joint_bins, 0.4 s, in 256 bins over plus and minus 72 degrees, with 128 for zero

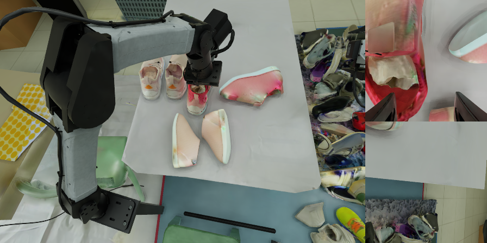R joints -8 132 101 -22 -38 -109, 569 -280 176, 55 55 -63, 66 18 73, 95. L joints -26 129 100 -48 -4 -27, 436 109 124, 23 -3 -97, 2 -100 3, 50. Camera 63 8 630, 39 25 -89, 26 -95 -15

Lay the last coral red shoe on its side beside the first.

128 128 128 127 128 128 250 128 128 128 128 128 128 129
